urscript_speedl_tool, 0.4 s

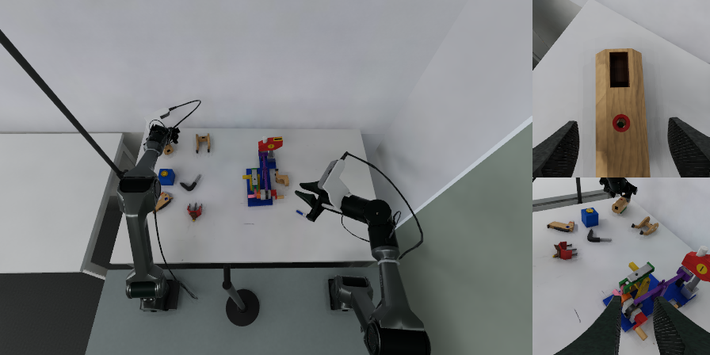R 112 691 355, -74 43 52, 53 -10 84, 26. L -415 911 697, -31 82 48, 83 -2 56, 66. Camera 980, 1 87 50, 100 -1 0

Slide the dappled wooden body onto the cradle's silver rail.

speedl(in_tool([0.000, 0.000, 0.000, 0.00, 0.00, 0.00]), a=5) # right
rq_move(184) # right
speedl(in_tool([-0.002, 0.000, 0.041, 0.01, 0.00, 0.00]), a=5) # left
rq_move(75) # left
